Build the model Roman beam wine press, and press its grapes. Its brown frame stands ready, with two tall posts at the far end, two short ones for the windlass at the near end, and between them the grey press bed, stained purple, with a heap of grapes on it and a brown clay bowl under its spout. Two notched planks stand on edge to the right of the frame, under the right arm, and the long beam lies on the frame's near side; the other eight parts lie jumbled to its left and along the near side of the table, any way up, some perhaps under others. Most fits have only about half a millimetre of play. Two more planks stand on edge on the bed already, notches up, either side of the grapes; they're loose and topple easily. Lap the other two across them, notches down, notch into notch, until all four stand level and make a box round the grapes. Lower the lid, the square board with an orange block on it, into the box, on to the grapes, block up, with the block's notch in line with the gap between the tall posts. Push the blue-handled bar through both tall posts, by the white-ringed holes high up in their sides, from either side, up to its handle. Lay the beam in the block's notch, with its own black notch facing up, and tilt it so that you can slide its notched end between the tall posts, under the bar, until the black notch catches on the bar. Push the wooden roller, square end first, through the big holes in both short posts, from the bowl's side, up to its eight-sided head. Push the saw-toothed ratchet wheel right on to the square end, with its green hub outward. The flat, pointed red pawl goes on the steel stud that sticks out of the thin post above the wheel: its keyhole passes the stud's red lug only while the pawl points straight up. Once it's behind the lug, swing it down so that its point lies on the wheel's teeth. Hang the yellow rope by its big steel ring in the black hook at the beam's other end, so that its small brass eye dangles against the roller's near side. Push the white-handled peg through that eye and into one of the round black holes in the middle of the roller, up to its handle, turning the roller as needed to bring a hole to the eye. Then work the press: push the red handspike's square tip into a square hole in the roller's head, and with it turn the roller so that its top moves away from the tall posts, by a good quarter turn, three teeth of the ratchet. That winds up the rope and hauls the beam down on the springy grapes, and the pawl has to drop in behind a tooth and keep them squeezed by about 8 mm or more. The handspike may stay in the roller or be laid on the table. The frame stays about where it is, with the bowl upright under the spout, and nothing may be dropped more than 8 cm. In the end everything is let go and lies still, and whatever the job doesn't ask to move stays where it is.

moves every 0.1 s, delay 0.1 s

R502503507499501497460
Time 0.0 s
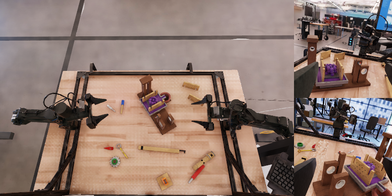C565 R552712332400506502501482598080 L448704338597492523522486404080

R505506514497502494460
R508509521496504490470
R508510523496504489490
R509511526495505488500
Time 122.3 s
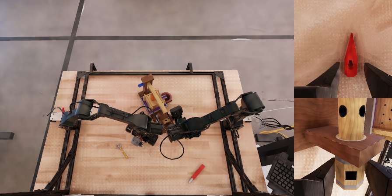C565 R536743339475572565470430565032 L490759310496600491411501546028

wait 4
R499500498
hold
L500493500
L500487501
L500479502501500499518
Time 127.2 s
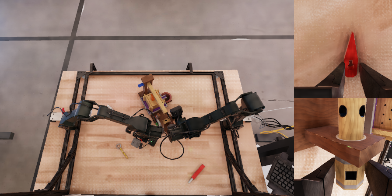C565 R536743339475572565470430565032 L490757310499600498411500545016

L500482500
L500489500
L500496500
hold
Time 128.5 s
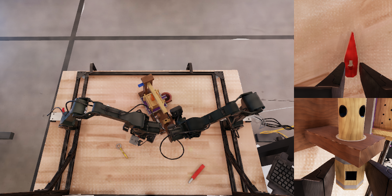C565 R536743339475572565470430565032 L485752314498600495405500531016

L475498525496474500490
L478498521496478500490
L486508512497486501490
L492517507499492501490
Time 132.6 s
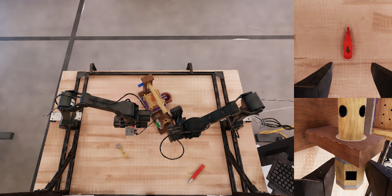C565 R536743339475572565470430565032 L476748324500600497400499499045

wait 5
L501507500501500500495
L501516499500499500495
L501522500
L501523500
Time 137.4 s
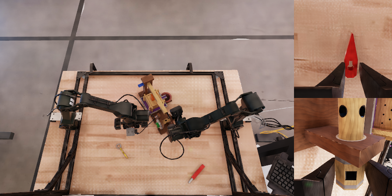C565 R536743339475572565470430565032 L478751324513599491402511484016

L514489502485475477490
L514488501485475476490
L513488501484475476490
L514487501484475475490
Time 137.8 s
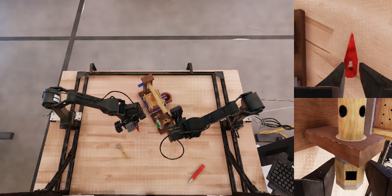C565 R536743339475572565470430565032 L484747324549586483422534447016

L513488503485475476490
L513487503485475476490
L513486502485476476490
R498499499 L513487503485476476490
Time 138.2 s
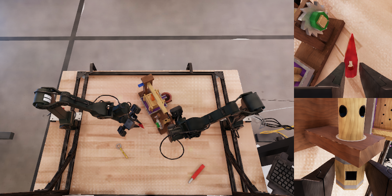C565 R536743339475572565470430565032 L490741325579561490459540418016

L512487503484475476490
L512487503484475476490
L512487504484475475490
L511488504485475476490
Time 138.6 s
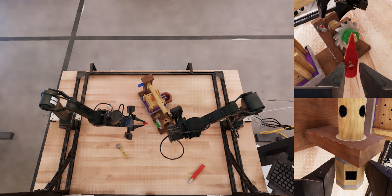C565 R536743339475572565470430565032 L496736327594531512503528404016

L510487504485475476490
L511487504485476477490
L511490504487481481490
L512492505490484485490
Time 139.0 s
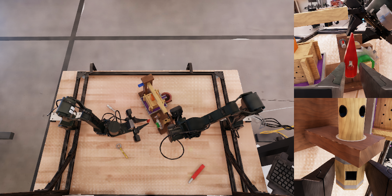C565 R536743339475572565470430565032 L500731329592507540539504408016

L514495506495492492490
L515498508499497497490
L510500505
L503500502
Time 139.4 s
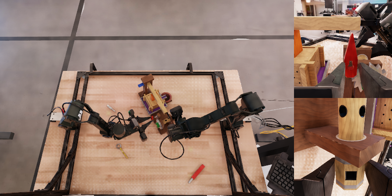C565 R536743339475572565470430565032 L505730332589502546546498411016

hold
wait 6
L501500501
L503499502
L504499502499500499490
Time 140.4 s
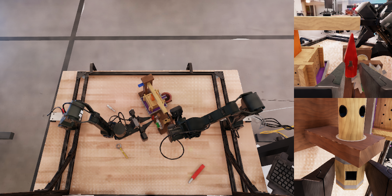C565 R536743339475572565470430565032 L505730332589502546546498411016

L504499502
L504499501
L504499501
L503499501
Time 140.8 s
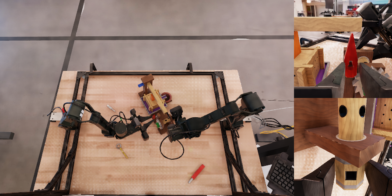C565 R536743339475572565470430565032 L506730333589502546546498411016

L503499501
L503499501
L503499502
L503499501
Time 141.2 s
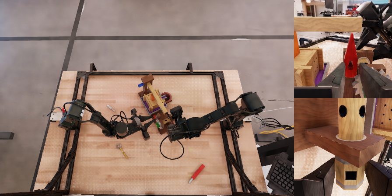C565 R536743339475572565470430565032 L507730333589502546546498411016

L503499501
L503499502
R498499499 L504500502
L504500503
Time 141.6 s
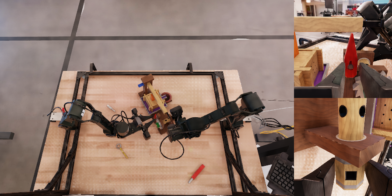C565 R536743339475572565470430565032 L508730334589502546546497411016

L504499502
L503499502
L503500501
L503500501
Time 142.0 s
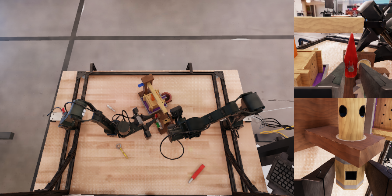C565 R536743339475572565470430565032 L510730334589502546546497411016

L503499502
L502499501
hold
R498499498 L500500500
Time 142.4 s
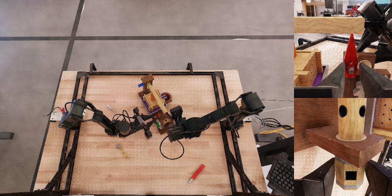C565 R536743339475572565470430565032 L510730334589502546546497411016

R499500499
hold
R498500499
hold
L501500500505500503490
L500500500511500506490
L500499500516500508490
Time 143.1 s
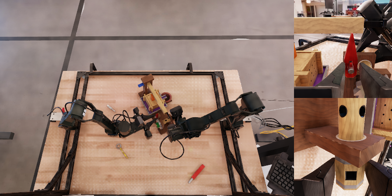C565 R536743339475572565470430565032 L510730334589502546546505411016

L500500500517499509490
L500500500517499509490
L501499499517500509490
L500500499517500509490
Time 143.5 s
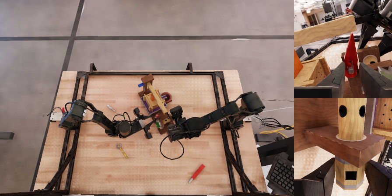C565 R536743339475572565470430565032 L510730334588502547544531416016

L500499500517500508490
L500500500517499509490
L500500500517499509490
R499499498 L501500500518500509490
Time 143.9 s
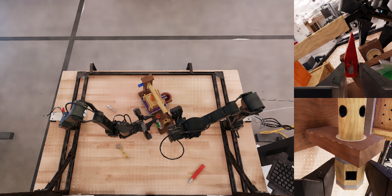C565 R536743339475572565470430565032 L510730334588502548539555426016

L500500499518500509490
R498499499 L500499500517500509490
R498499499 L501500499517500509490
R498499499 L501500500517500508490
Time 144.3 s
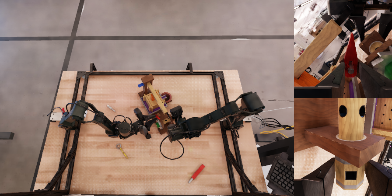C565 R536743339475572565470430565032 L510730334588501547530576442016

L500500501517499508490
L500499500517500509490
R499500498 L501500499518500509490
R498499499 L501500499518500509490
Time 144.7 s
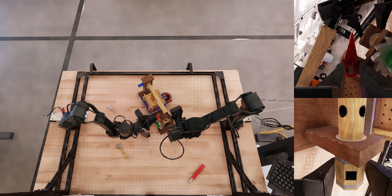C565 R536743339475572565470430565032 L510730334588501548520590462016

L500501499517500509490
L500501500517500509490
L500500500517500509490
R499500498 L500500500518500509490
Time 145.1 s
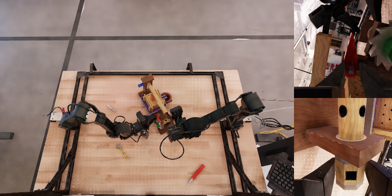C565 R536743339475572565470430565032 L511730334588500548508599486016

L501501499517500509490
L500501499517500509490
L500501499517500509490
L501501499516500508490
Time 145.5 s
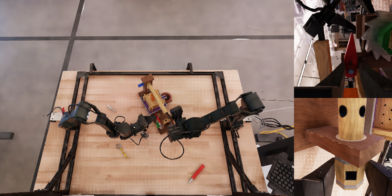C565 R536743339475572565470430565032 L511730334588499547496599509016

L501500500513500507490
L501500500507500504490
hold
R498499499 L500500500
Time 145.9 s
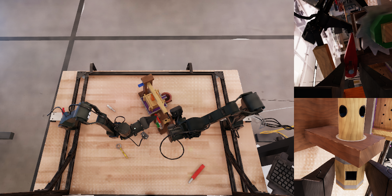C565 R536743339475572565470430565032 L511730333588499548490597521016

R498499499 L500500500
hold
R498499499
hold
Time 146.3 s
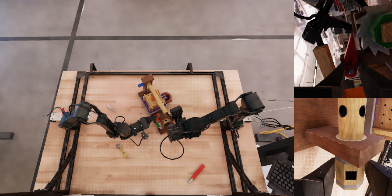C565 R536743339475572565470430565032 L511730333588499547490597521016

L500501500500500500514
R498499499 L500500500500500500514
L500500500500500500511
hold
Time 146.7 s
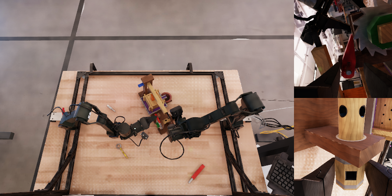C565 R536743339475572565470430565032 L511731333588500547489597521028

hold
hold
R498499499
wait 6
R498499499
hold
hold
hold
hold
L493500496499500502500
L484501491498500503500
L476503487494499505530
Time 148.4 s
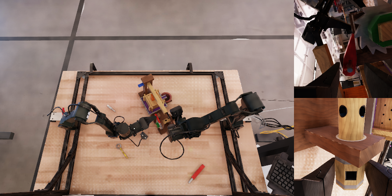C565 R536743339475572565470430565032 L508730332588502547487597520028

L473504485491498507530
L474506486487496509519
R499500498 L477508487485495509500
R498499499 L479509489484494509500
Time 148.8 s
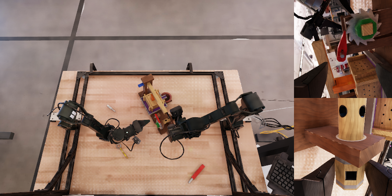C565 R536743339475572565470430565032 L498732326585519549476597503057

L481508490484494508500
L482507490484494508500
R498499499 L482507488483494508500
L479508487481494510500
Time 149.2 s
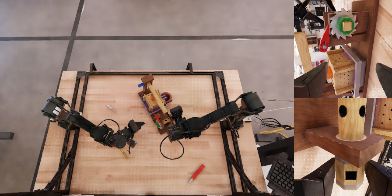C565 R536743339475572565470430565032 L490736322577540550466592479057

L477509486480494510500
L472511484476492512500
R498499499 L469512481472490514500
L465513478469489516500
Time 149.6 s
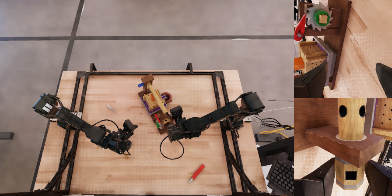C565 R536743339475572565470430565032 L479740316562567541457573446057

L463513478468489516500
L463513478468489516500
L464512477468489516500
L468511479472490514500
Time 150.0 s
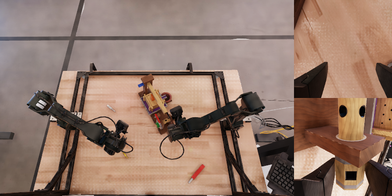C565 R536743339475572565470430565032 L463745306539591514457531415057

L472508482476491512500
L478507487482494509500
L483505489486495507500
L491503494493498504500
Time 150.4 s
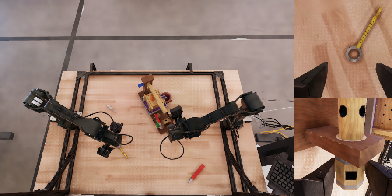C565 R536743339475572565470430565032 L454748301527596492465502406057

L497501498498499502500
hold
hold
hold
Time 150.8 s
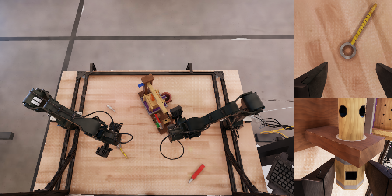C565 R536743339475572565470430565032 L453748300525596490466499406057

hold
L502508500499500500495
L505516499499500499495
L505522499
L506523499
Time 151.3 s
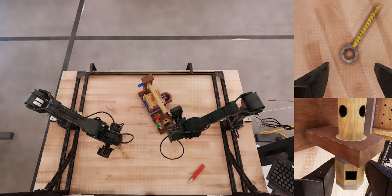C565 R536743339475572565470430565032 L455753300526596489466499406053

L504519498
R498499499 L503513498
L502509499
L502507500
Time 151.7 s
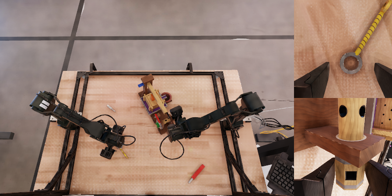C565 R536743339475572565470430565032 L456759299526596489466499406053

L501504500
R498499499
L499501500500500500462
L499501500500500500462
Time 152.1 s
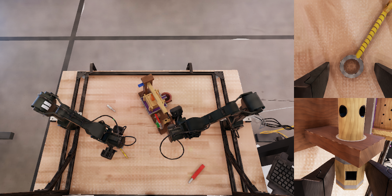C565 R536743339475572565470430565032 L457760299526596489466499406041

L499501501500500501475
L500500500500500500487
L500499499500500500487
L500500500500500500487
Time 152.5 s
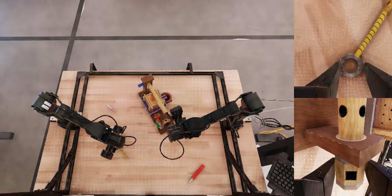C565 R536743339475572565470430565032 L456761299526596489466499406029

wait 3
R499499498
L500494500
L500489500
R498500499 L500488500
L501487500
L500493500
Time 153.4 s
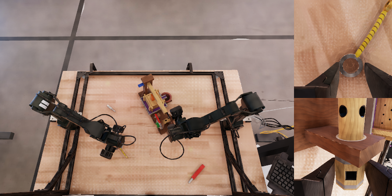C565 R536743339475572565470430565032 L456756299526596489466499406029

L500498500
hold
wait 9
L498497500505503499490
L496493500510507498490
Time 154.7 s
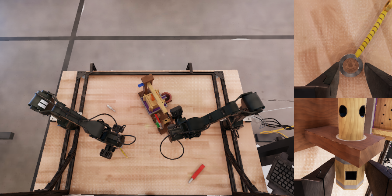C565 R536743339475572565470430565032 L456755299526596490465500406029

L498489500516511496490
L500486500518514495490
R498499499 L508482502523518494490
L516480504527520493490
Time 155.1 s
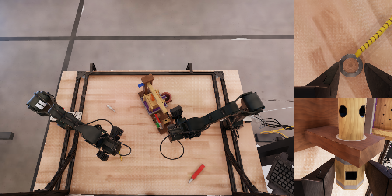C565 R536743339475572565470430565032 L456750299531595509448525418029

L529479507529521493490
L537478508529521493490
L542477509529521493490
L541477509529522493490
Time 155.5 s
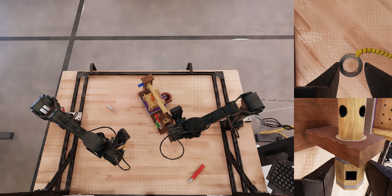C565 R536743339475572565470430565032 L470742303546582533432557454029

L542477509529522493490
L543476509530522493490
L544476509530522493490
L543476509530522493490
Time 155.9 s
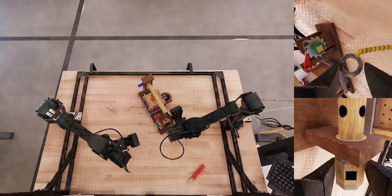C565 R536743339475572565470430565032 L488733306566561544431572504029

L542478509529521493490
L542479509527519493490
L541482508522516495490
L541485508519513496490
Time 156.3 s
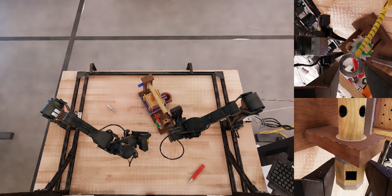C565 R536743339475572565470430565032 L505725309583539541444567549029

L538487507514511496490
L536489508512509496490
L531491505509507497490
L526492505508506498490
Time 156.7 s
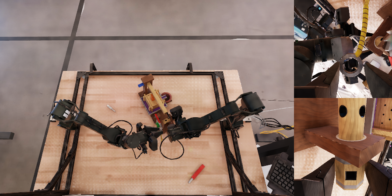C565 R536743339475572565470430565032 L519721312589529535455559567029

L522494505506504499490
L512497502503503499490
L504498501
L501499502
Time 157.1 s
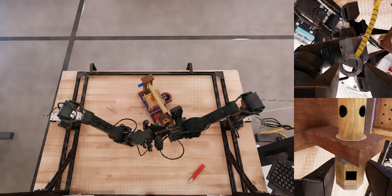C565 R536743339476572565470430565032 L524721312591527531459556572029

L501498502
R498500499 L501498502
R498500499 L501497502
L501497502
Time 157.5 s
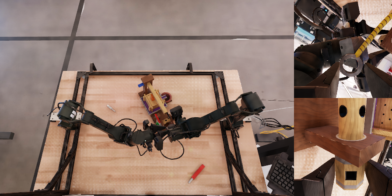C565 R536743339475572565470430565032 L524721312591527531459556572029

R499499498 L501498502
hold
L501498502
R498499499 L501499502
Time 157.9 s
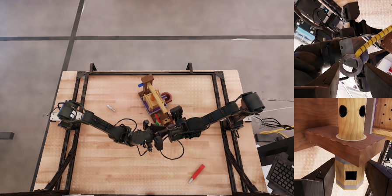C565 R536743339475571565470430565032 L524721312591527531459556572029

R498499499 L501498502
L501498501
R498500499 L501498501
R498500499 L501498502
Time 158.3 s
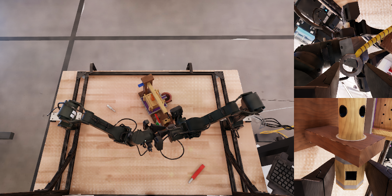C565 R536743339475571565470430565032 L524721312591527531459556572029

L501498502
R498499499 L501497502
L501498502
hold
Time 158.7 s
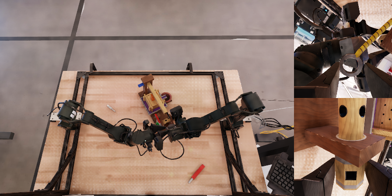C565 R536743339475571565470430565032 L524721312591527531459556572029

L501499502
R498499499 L501498502
L501497502
L501498502
